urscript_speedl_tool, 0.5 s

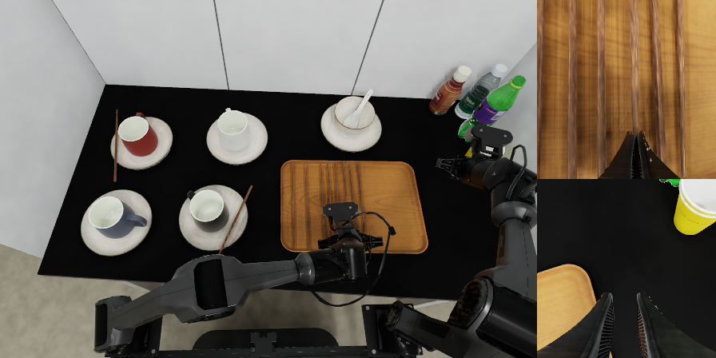R 448 678 360, 17 82 55, 96 0 -30, 16. L 204 806 230, 25 87 42, 96 -27 -2, 3. Camera 832, 0 90 44, 100 0 0

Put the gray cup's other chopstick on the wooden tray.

speedl(in_tool([0.000, 0.000, 0.000, 0.00, 0.00, 0.00]), a=5) # right
rq_move(213) # right
speedl(in_tool([0.002, 0.000, -0.001, 0.00, 0.00, 0.00]), a=5) # left
rq_move(255) # left
